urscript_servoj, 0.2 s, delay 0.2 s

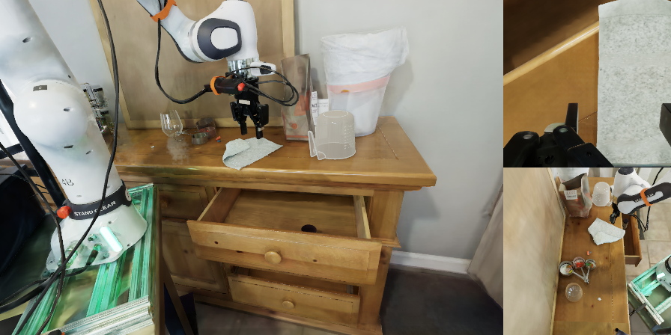R joints 14 -8 0 -147 -2 139 -8, 423 107 90, 0 0 -100, -42 91 0, 64. Camera 218 -586 349, 24 86 -46, 94 -32 -11
servoj([0.2507, -0.1474, -0.0025, -2.5701, -0.0382, 2.4232, -0.1443])
rq_move(67)

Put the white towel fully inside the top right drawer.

servoj([0.2469, -0.0757, -0.0018, -2.6087, -0.0428, 2.5369, -0.1434])
rq_move(70)
